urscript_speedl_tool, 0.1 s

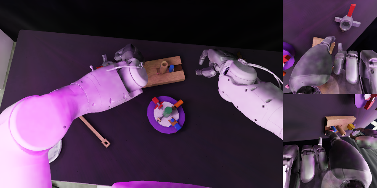R 218 856 332, -34 94 5, -41 -10 -91, 25, tips -46 -78 198, -43 -111 198, -24 -78 97, -4 -79 90, 16 -86 80. L -64 879 345, -48 86 16, 28 -2 96, 21, tips -43 84 193, -41 113 193, -24 82 99, -5 83 92, 16 87 82. Camera 953, 0 97 26, 100 0 0

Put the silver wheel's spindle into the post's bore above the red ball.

speedl(in_tool([0.000, 0.000, 0.000, 0.00, 0.00, 0.00]), a=5) # right
rq_move(183) # right
set_thumb([0.000, 0.000, 0.000]) # right
set_index([0.000, 0.000, 0.000]) # right
set_middle([0.000, 0.000, 0.000]) # right
set_ring([0.000, 0.000, 0.000]) # right
set_little([0.000, 0.000, 0.000]) # right
speedl(in_tool([0.111, -0.028, 0.096, -0.13, 0.80, 0.18]), a=5) # left
rq_move(193) # left
set_thumb([0.000, 0.000, 0.000]) # left
set_index([0.000, 0.000, 0.000]) # left
set_middle([0.000, 0.000, 0.000]) # left
set_ring([0.000, 0.000, 0.000]) # left
set_little([0.000, 0.000, 0.000]) # left
